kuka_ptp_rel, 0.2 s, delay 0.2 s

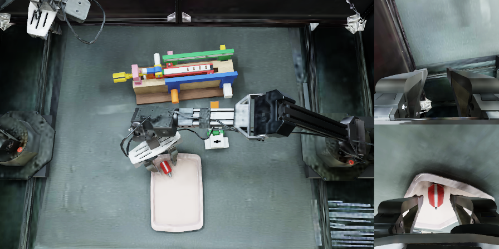R joints -4 52 -35 25 90 53, -62 34 21, -43 -26 -87, 50 -87 1, 41. L joints 58 -9 14 0 79 70, 283 306 229, 9 -6 -99, -97 21 -10, 29. Camera -180 -17 993, 25 -1 -97, 1 -100 1

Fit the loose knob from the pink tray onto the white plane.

R: PTP_REL {A1 -0.14, A2 -0.52, A3 0.98, A4 0.31, A5 -0.82, A6 -0.20}
R: GRIP(0.0)
L: GRIP(29.9)
